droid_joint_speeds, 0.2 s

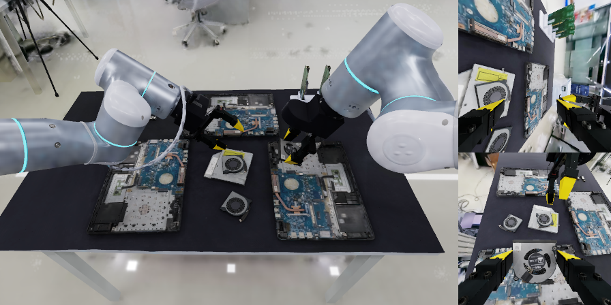R joints 21 -30 -2 120 -36 52 -37, 583 -150 154, 12 40 -91, 99 -13 8, 70. L joints 7 -51 -5 91 -8 46 9, 663 4 128, -12 -80 -59, -2 -59 81, 84. Camera 110 11 679, 67 0 -74, -4 -100 -3

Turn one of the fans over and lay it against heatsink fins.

[0.11, -0.13, -0.20, 0.02, -0.25, -0.16, 0.16, 0.65, -0.49, -0.09, 0.48, -0.19, 0.44, 0.04, -0.56, 0.00]
